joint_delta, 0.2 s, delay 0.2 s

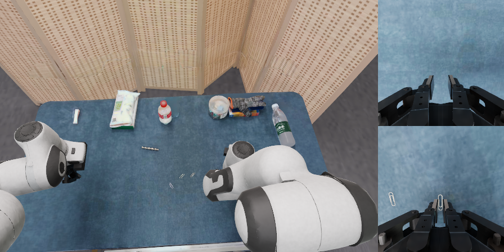R joints 21 3 -17 -166 2 169 -31, 342 -234 44, 0 -1 -100, -22 -98 1, 9. L joints 7 -23 12 -161 7 138 54, 343 357 186, 0 0 -100, -100 -6 0, 24. Camera 32 -46 1084, 49 -2 -87, -2 -100 1

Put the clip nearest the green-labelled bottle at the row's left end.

R557478549525490451603501 L500500500500500500500499
